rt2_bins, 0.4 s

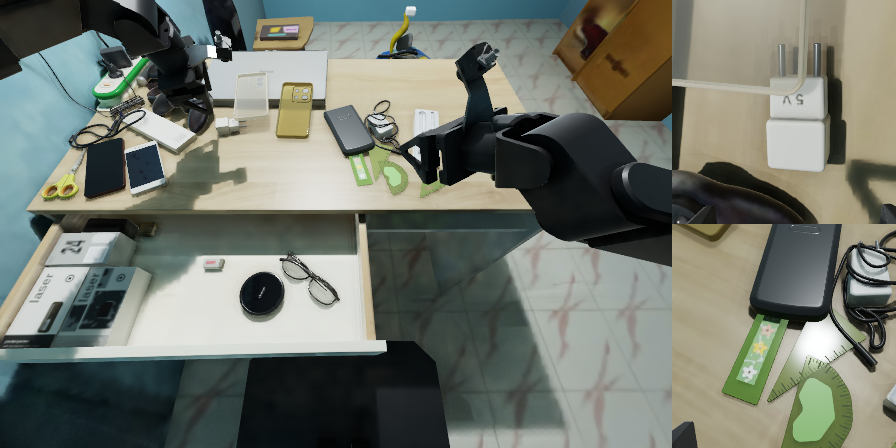R 519 -110 153, 71 41 -57, 50 -87 0, 70. L 706 296 97, 29 -13 -95, -95 -19 -26, 57. Base. Camera 220 26 423, 50 0 -87, 1 -100 0

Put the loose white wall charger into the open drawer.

0 128 128 128 128 128 128 72 132 128 117 125 139 132 110 128 128 128
